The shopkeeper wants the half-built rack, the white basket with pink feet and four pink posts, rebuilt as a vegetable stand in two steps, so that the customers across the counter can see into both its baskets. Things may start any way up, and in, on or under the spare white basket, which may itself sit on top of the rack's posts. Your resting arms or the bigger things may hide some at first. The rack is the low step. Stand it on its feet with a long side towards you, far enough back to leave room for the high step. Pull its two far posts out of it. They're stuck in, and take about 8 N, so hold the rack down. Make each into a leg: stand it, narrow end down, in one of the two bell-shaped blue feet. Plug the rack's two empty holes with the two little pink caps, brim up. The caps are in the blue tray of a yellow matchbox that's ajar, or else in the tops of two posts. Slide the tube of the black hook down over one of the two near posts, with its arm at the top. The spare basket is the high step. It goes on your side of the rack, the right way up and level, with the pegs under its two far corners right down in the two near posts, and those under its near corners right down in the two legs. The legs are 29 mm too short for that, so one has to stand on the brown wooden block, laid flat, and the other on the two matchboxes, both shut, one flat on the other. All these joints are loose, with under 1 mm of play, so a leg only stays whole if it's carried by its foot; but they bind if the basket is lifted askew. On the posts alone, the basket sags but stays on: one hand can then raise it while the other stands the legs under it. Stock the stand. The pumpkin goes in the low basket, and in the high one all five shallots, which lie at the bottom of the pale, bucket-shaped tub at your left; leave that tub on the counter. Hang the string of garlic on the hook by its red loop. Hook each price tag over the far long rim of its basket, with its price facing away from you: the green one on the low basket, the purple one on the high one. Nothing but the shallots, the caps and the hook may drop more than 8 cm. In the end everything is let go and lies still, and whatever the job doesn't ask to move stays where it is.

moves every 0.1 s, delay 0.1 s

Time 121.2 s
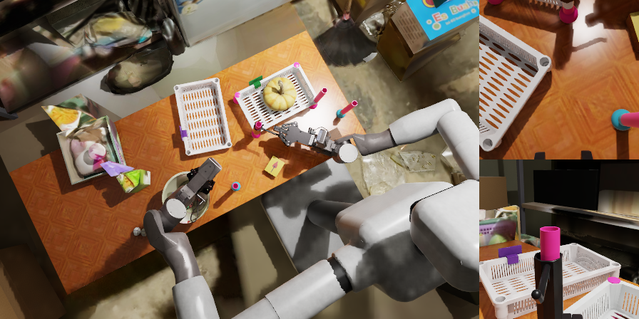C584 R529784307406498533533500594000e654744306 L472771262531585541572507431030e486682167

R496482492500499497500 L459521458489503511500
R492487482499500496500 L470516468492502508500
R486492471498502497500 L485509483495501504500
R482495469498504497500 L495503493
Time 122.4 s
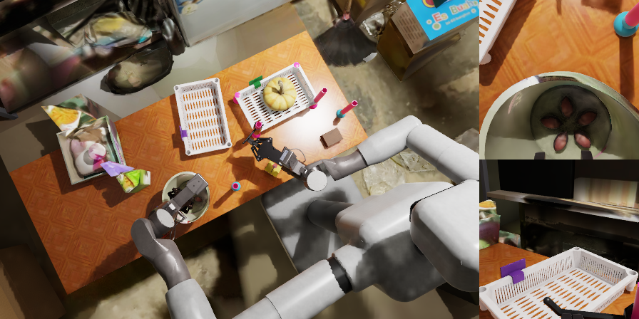C584 R505778295415506553553500585000e629750294 L456778247519594527568508427030e486679168

R500501502e502504496
R501502502
R501501502
R500500502
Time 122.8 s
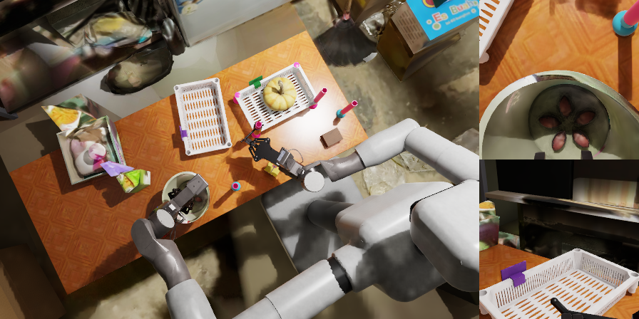C584 R504778295416507553554500584000e628751292 L456779247519594527568507427030e486679168

R500500502
R500500502
R500500502
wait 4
R510499494 L501512501500498500500
R520499488 L501524503500497499500
R535499482499499500540 L504540504499496498500
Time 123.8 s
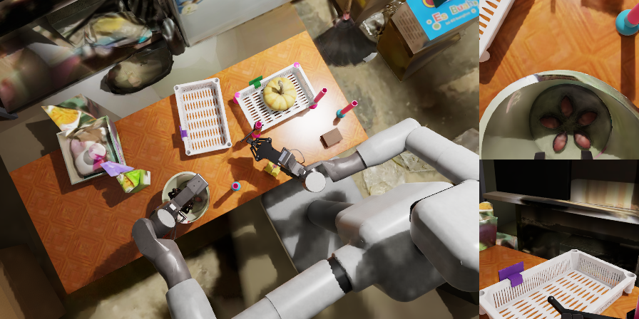C584 R506777294416506554554499584000e631751293 L456781247518595527569507428030e486683168

R545498481499498499540e540509504 L504548505499494498500
R555496497499495498534e558500516 L507549507500495497500
R561494514497494497515 L507545510501496498500
R564491525499494496500 L506537512502497499500
